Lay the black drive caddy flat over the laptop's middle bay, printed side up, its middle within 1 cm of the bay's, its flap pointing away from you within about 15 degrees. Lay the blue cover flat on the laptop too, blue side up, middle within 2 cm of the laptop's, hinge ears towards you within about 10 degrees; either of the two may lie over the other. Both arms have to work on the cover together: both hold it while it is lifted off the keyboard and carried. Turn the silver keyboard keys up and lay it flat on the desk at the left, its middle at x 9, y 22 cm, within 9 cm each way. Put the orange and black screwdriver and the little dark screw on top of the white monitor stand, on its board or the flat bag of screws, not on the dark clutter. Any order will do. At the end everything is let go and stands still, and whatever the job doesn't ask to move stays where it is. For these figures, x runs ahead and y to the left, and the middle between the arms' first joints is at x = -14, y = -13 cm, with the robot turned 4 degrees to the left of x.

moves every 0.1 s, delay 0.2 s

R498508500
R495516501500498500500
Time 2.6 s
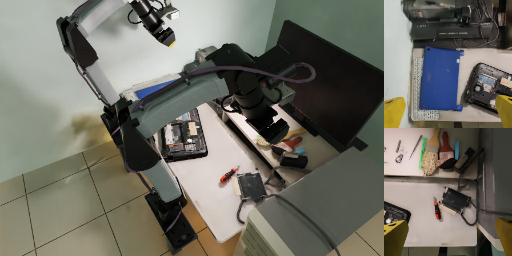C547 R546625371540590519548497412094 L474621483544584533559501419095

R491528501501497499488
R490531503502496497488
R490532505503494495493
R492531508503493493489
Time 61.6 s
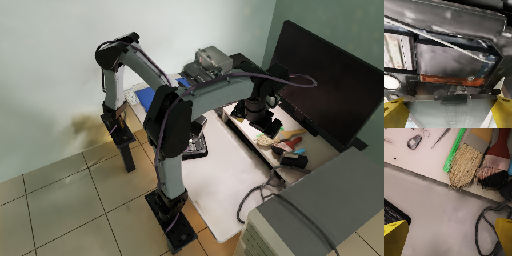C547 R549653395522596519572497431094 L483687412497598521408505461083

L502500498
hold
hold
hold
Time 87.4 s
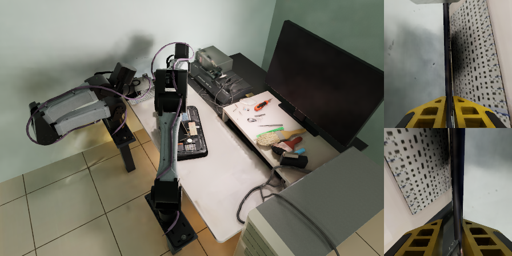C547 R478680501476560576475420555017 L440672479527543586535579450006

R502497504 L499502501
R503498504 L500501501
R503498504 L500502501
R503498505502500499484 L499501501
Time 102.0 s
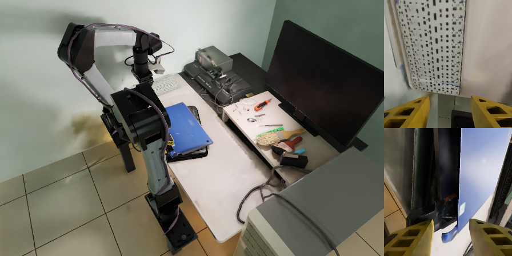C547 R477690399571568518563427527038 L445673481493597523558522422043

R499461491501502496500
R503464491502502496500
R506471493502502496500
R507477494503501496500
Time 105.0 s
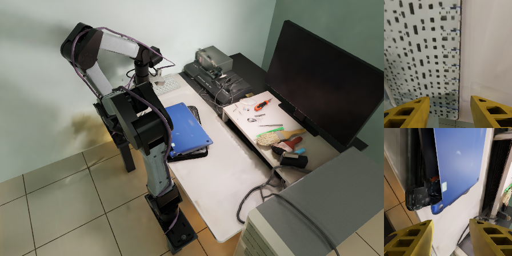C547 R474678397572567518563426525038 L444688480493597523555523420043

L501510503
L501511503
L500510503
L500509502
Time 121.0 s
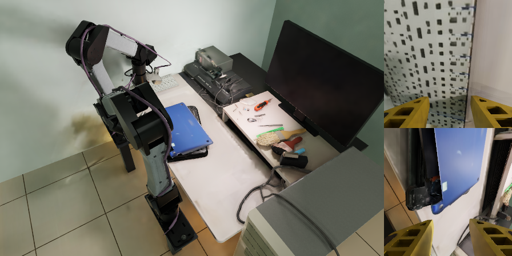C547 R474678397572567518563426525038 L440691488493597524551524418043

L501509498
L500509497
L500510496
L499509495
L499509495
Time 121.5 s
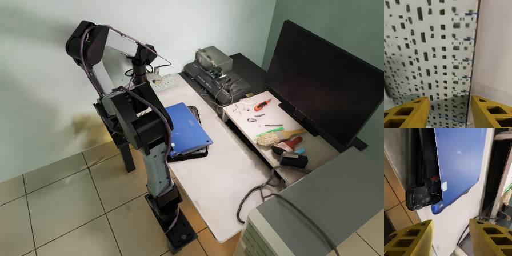C547 R474678397572567518563426525038 L440691489494596526552525418043

L499508494
L499508495
L499507495
L500504497
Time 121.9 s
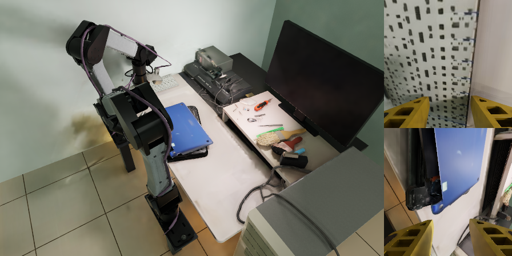C547 R474678397572567518563426525038 L440692488494597525552525418043

L501502499
L500502498
L500502498
L500502498
L500502498
L500502498
L500502498
L500502498
L500502498
L500502498
L499502499
L499502501
L497502503
L497502505
L496502507
L495501509
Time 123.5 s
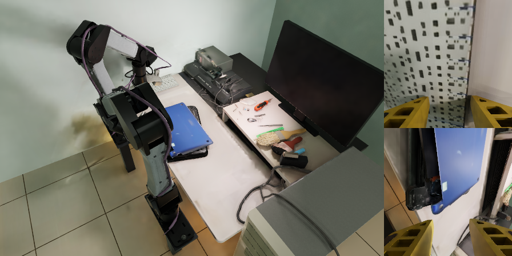C547 R474678397572567518563426525038 L440693488494597524552523418043

L494501511
L493501513
L492500514503500503500
L492500515504500503500
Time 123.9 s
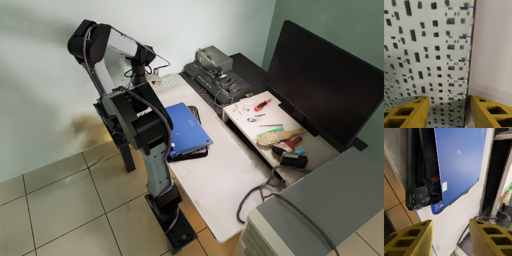C547 R474678397572567518563426525038 L440693488497598520552519417043

L493500514504500503500
L493500513504500503500
L493500512504500504500
L494500512504500504500
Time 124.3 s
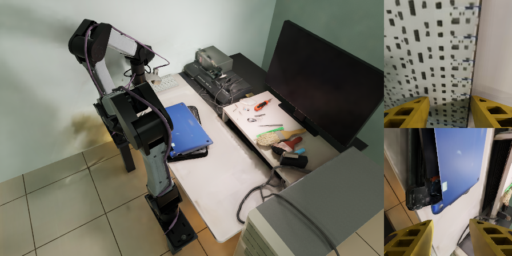C547 R474678397572567518563426525038 L439693489498598520552518416043

L494500512504500504500
L494500512504500504500
L494500512505500504500
L494500512505500504500
L494500512505500504500
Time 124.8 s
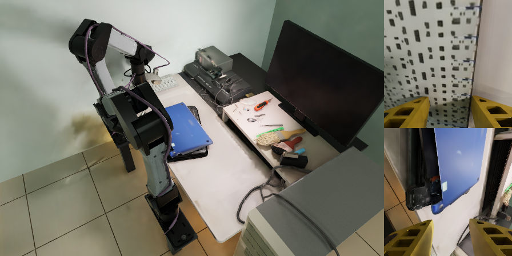C547 R474678397572567518563426525038 L439693489498598519552518416043

L494500512505500504500
L493500512505500504500
L494500512505500504500
L494500512505500504500
L494500512505500504500
L494500513505500504500
R501501503501503503500 L495499513505500504500
R502503506501505506500 L495499514505500504500
R503506515503510516500 L495499515505500504500
R503509524506515524500 L496499515505500504500
R503507537512517532500 L496498516505500504500
R500502547517516536500 L497498516506500503500
R502493557523513537500 L497497516506500503500
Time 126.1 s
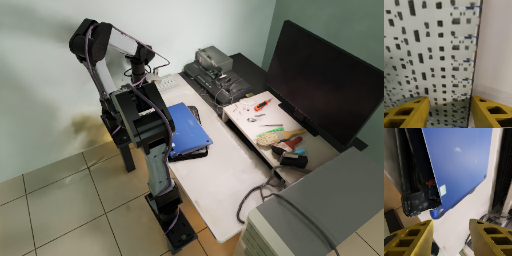C547 R478680399565575509573434516038 L439693489497598518552517416043

R505486564527510537500 L497496516506500503500
R512475568531507534495 L497495516507500503500
R517466571534505531495 L497494516507500503500
R521457572538501525500 L497492516507500503500
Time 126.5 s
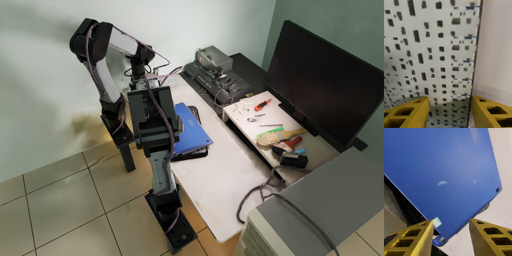C547 R482681409544589509590457493038 L439693489497598518552517416043

R524450572540499520500 L497491515507500503500
R512455578538502522500 L497490515507500504500
R501460585535506525500 L497489514507500504500
R487471593532510530500 L496487514507500504500
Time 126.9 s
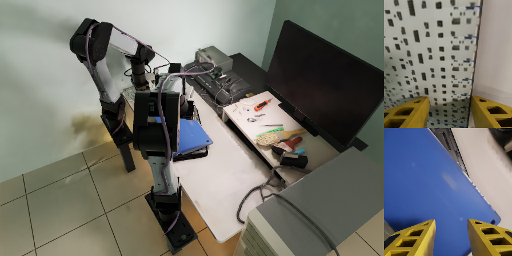C547 R492673427521592532595488473034 L439693489497598518552517416043

R479484593528513535500 L496485515507499504500
R476490589525515538500 L496483515508499503500
R476488588524516540500 L496482516508499503500
R476486587523515542500 L496482516508499503500
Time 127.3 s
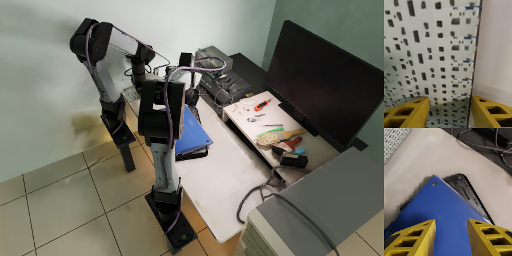C547 R491669450503586550591519462034 L439693489496598518551517416043

R476485586522514543500 L496481516508499503500
R474488581519512544500 L496481516508499503500
R474490576517511545500 L496481516509499503500
R473492571515509546500 L495480517509499503500
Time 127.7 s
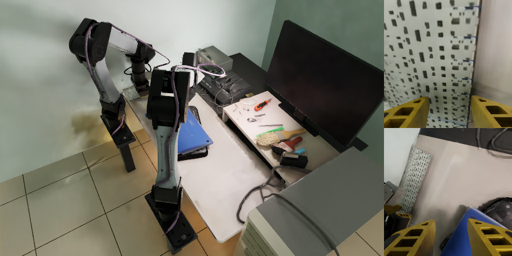C547 R485672471483577561569554451034 L439691489496598518551517416043

R471495566514506546500 L495480518509499503500
R472497559513503536500 L495480518509499503500
R473500552512501526500 L495480519509499503500
R476498544512499516500 L494480519509499503500
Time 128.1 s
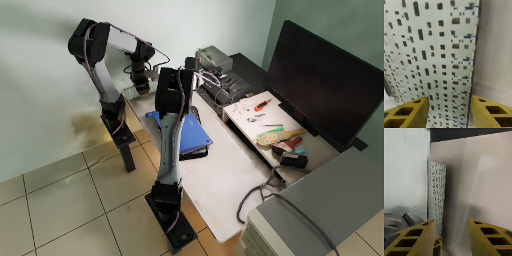C547 R480678489463563568535577447034 L439689489496598518551518416043

R478496539512498509500 L494480519509499503500
R485493531511498505500 L494481519509500503500
R490492525511499503500 L494483519509500503500
R494489518510499502500 L494484518509499503500
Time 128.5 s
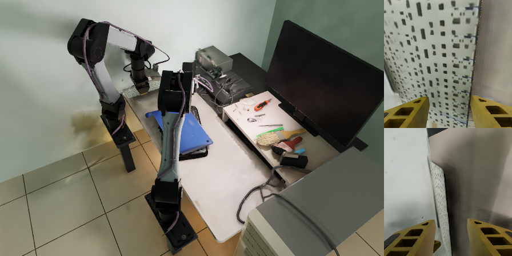C547 R474685499455556570521583448034 L439687489495598518551518416043

R496487515510499502500 L494485518509499503500
R496486514509499501500 L494485518509499503500
R496486514509498501500 L494486518509499503500
R496487514509498501500 L495488517508499503500
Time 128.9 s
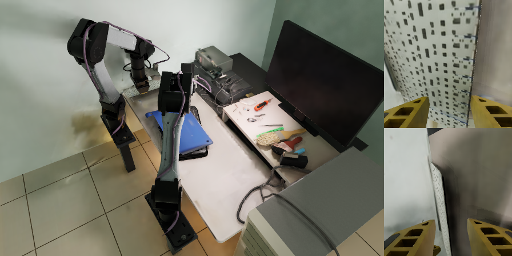C547 R473686501455554571520584449034 L439687490495598519551519416043

R496487513509498501500 L499495506503501501500
R496490510507498501500 L501501497
R496492507506499501500 L501503494497501499500
R497493505504499501500 L502503494
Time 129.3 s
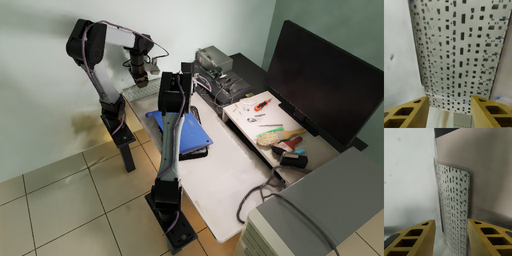C547 R473684503454551572519585452034 L437682496492595529552529419043

R499495503 L502503494
R500497501 L501503495
L501502495
R501502499 L501502496
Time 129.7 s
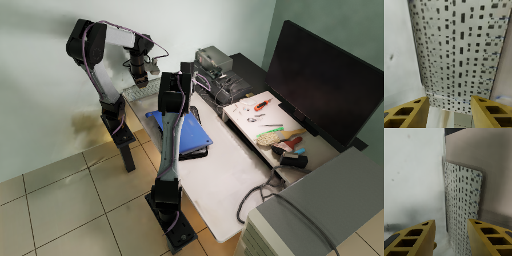C547 R472682505453548574519588456034 L437682495492595529551529419043

R501502499 L501502497
R501502499 L500502498
R501502499 L500502499
R501502499
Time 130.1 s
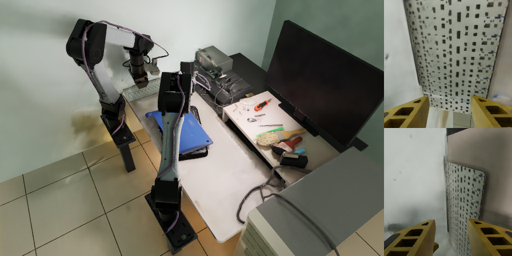C547 R472681505453547574519588456034 L437683495492596527551527419043

R501502499
R501502499
R501502499
R501502499
R501502499
R501502499
R501502499 L502503496
R501502499 L504506491
L507509485498500499500
L509509484
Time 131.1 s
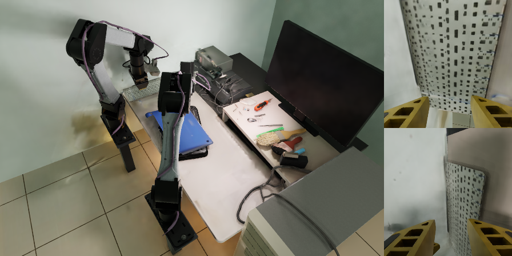C547 R472681505453547574519588456034 L437684494492596526551526418043

L510507487500499497500
L508507493502498497500
L507507498503498497500
L506507502503498497500
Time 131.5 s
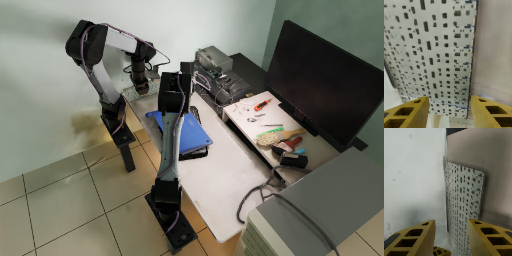C547 R472682505453548574519588456034 L438688488492597522550523416043

L506506503503499498500
L505506504503499498500
L504507503
L503507503
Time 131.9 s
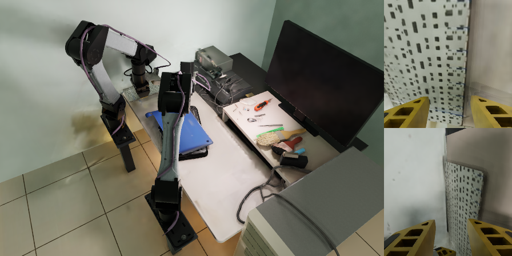C547 R472682505453548574519588456034 L439691487493597522551523417043

L503505503
L504504503
L503502503
L503502502
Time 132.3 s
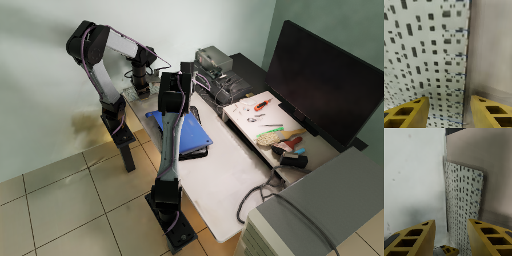C547 R472682505453548574519588456034 L439693487493597523551523417043

L503502501
L503502501
L503502501
L503502501
L503502501
L502502502
L502502501
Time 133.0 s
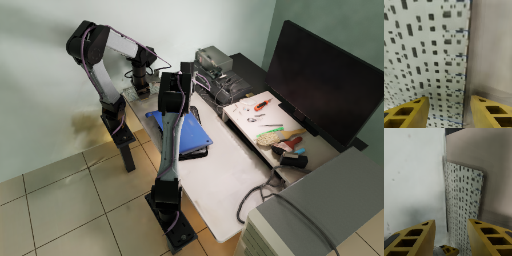C547 R472682505453548574519588456034 L439693487493597523551523417043

L502502501
L502502501
L503502501
L503502502
L501502503
L501502504
L499501506
L498501508
L498501510
L498501512
L498500514
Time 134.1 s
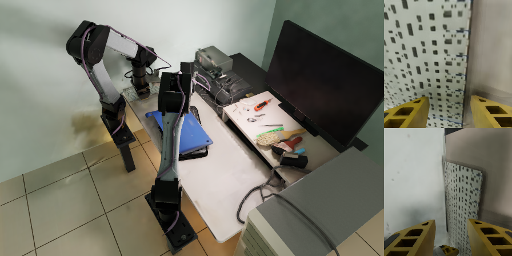C547 R472682504453548574519587455034 L439693487493597523551523417043

L498500516
L498500519503500500500
L497499521504500501500
L497499522505500501500
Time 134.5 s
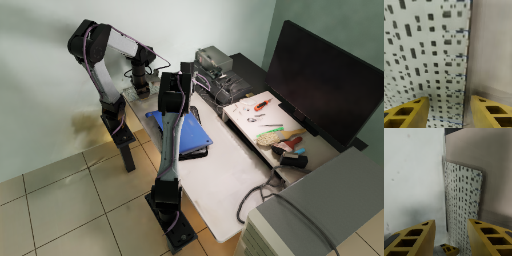C547 R472682504453548574519587455034 L439693487495598519551519416043

L497499523507500501500
L497499522508500501500
L497499522508499501500
L497498521508499501500
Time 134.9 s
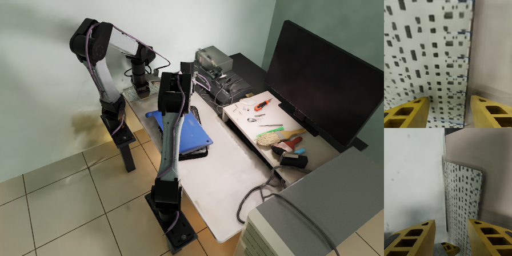C547 R472682504453548574519587455034 L439693487496599516551516416043

L497497521508499502500
L497496521509500502500
L497495522509500502500
L497494522509500502500
L497494522509499502500
L497493522509499502500
L497492521509499502500
L497492517507500502500
L497491517507500502500
L497490517507500502500
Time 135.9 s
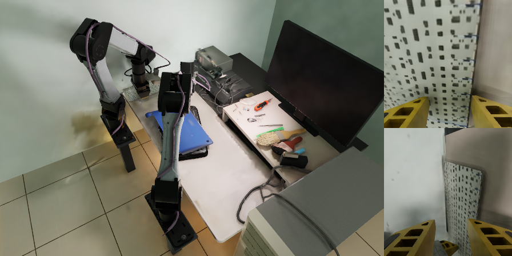C547 R472682504453548574519587455034 L439693489496598518551518416043

L497490517507500502500
L497490517507500502500
L497490517507500502500
L497490517507500502500
L497490516507499502500
L497490516507499502500
L497491516507499502500
L497493515507499501500
L497494515507499501500
L497494515507499501500
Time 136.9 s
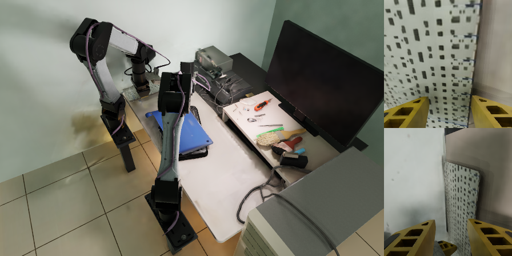C547 R472682504453548574519587455034 L439692489495598517551517416044

L497494515507499501500
L497494515507499501500
L497494515507499501500
L498494515507499501500
L497494515507499502500
L497495515507499502500
L497495515507499502500
L497495515508499501500
L497494515508499502500
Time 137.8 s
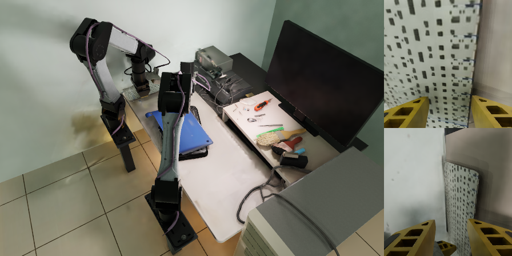C547 R472682504453548574519587455034 L439692489496598517551517416044

L497494515507499502500
L497492515507499502500
L497491515507499502500
L497490515508499501500
L497490515508499501500
L497490516508499501500
L497489516508499502500
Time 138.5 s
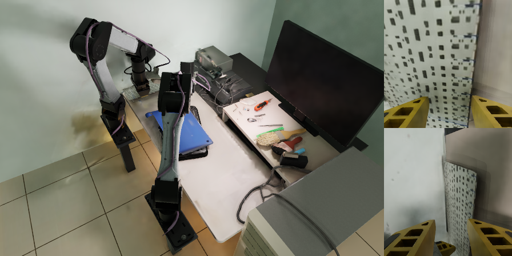C547 R472682504453548574519587455034 L439691489495599517551517415044

L497489516508499502500
L497489516508499501500
L497489516508499501500
L497489516508499501500
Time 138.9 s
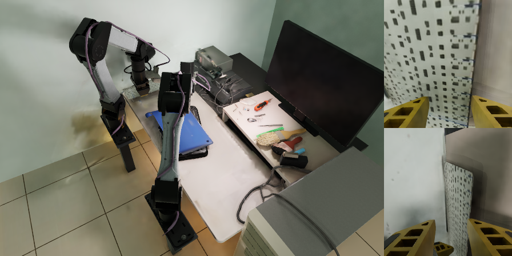C547 R472682504453548574519587455034 L439690489495599516551517415044

L497490516508499501500
L497491516508499501500
L497492516508499501500
L497493516508499501500
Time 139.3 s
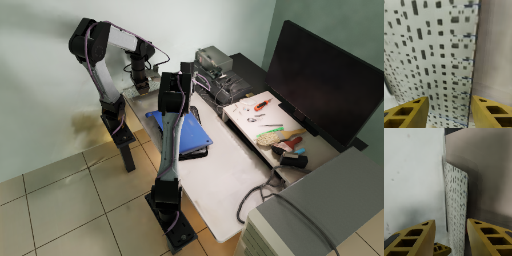C547 R472682504453548574519587455034 L439689489495599516550517415044

L497493516508499501500
L497494516508498501500
L497494516508498501500
L497494516508498501500
L497494516508498501500
L497494516508498501500
L497494516508499501500
L497494516508499501500
L497494516508499501500
L497495516508498501500
L497495516508498501500
L497494516508498501500
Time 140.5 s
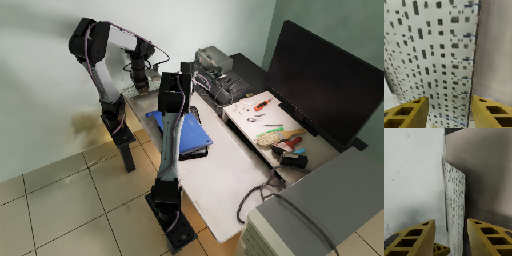C547 R472682504453548574519587455034 L439688489496599516550516415044

L497493516508498501500
L497492516508498502500
L497491516508499502500
L497491517508499501500
L496490517508498501500
L496490517509498501500
L497490517509498501500
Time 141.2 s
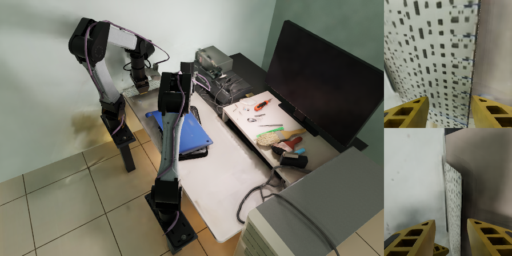C547 R472682504453548574519587455034 L439687489495599516550516415044

L497491516508499501500
L497491516508499501500
L497492516508499501500
L497492516508498501500
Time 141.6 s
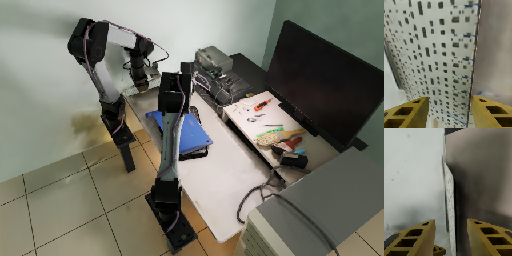C547 R472682504453548574519587455034 L438685490496598517550517415044

L497493516507498501500
L497493516507498502500
L497495515507498501500
L498496514507499501500
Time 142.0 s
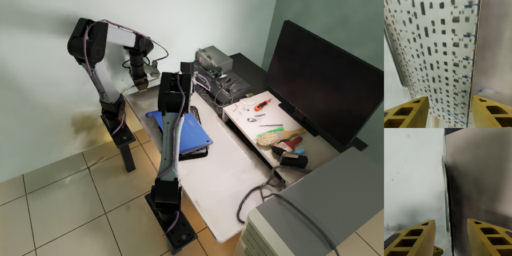C547 R472682504453548574519587455034 L438684490496598517550517415044

L498497514507499501500
L498498514507499501500
L498498514507499501500
L498498514507498501500
L498498514507498501500
L498498514507498501500
L498498514507499501500
L498498514507499501500
L498498514507498501500
L498498514507498501500
L498498514507498501500
R499500502 L498498514507498501500
R498500504 L498498514507498501500
R496500508 L498498514507498501500
R494501513 L498498514507499501500
R493501512 L498498514507499501500
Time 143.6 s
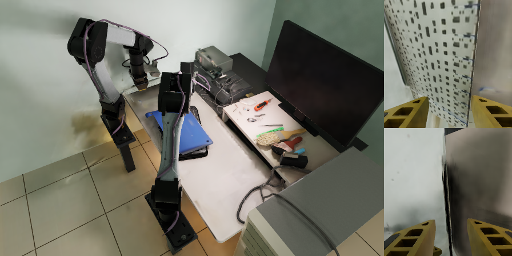C547 R472682504453548574519587455034 L438683491495598517550517415044

R491502511 L498498514507498501500
R491503509 L498498514507498501500
R492502510 L498498514507498501500
R492502510499500500495 L498498514507498501500
